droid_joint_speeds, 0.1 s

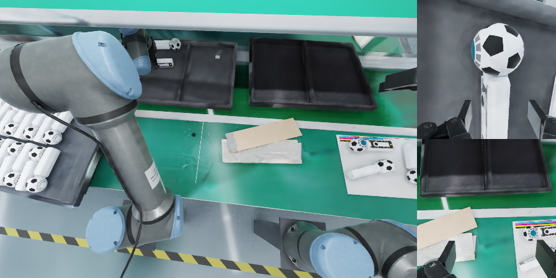R joints -73 -54 -113 -78 82 15, 367 -372 415, 44 -2 -90, -1 -100 2, 87. L joints -73 -127 -93 -28 87 -84, 763 381 61, 38 6 -92, 91 15 39, 63. Camera 82 5 760, 36 9 -93, 11 -99 -5

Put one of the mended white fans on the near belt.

[0.00, 0.00, 0.00, 0.00, 0.00, 0.00, 0.01, -0.01, -0.07, 0.08, -0.10, 0.01, 0.00, 0.29]
